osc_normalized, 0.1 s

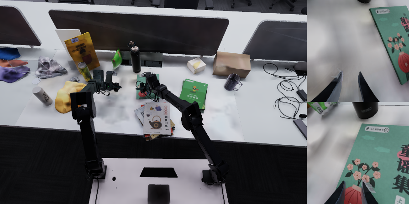R 555 111 43, 58 48 -66, 39 -87 -29, 27. L 545 284 44, 54 -43 -72, -30 -90 31, 26. Camera -166 26 978, 54 1 -84, 3 -100 1

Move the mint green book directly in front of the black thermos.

[0.014, -0.033, 0.021, 0.000, 0.003, -0.011, 0.38, 0.009, -0.033, -0.004, -0.005, 0.002, 0.013, 0.40]
